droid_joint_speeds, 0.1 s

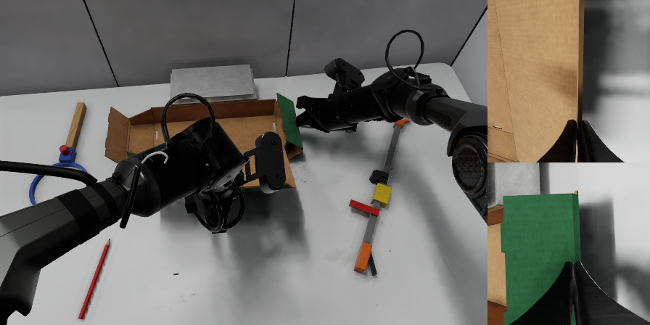R joints 0 126 -86 59 39 -32, 502 -178 56, 45 53 -72, -2 -80 -61, 0. L joints -46 112 -86 19 58 31, 318 0 131, 34 -1 -94, -94 1 -34, 2. Camera 12 -8 677, 54 -6 -84, -10 -99 0

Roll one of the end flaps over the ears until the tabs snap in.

[-0.01, -0.01, 0.02, 0.01, 0.00, -0.02, 1.00, -0.01, 0.00, 0.00, 0.00, 0.00, -0.01, 1.00]
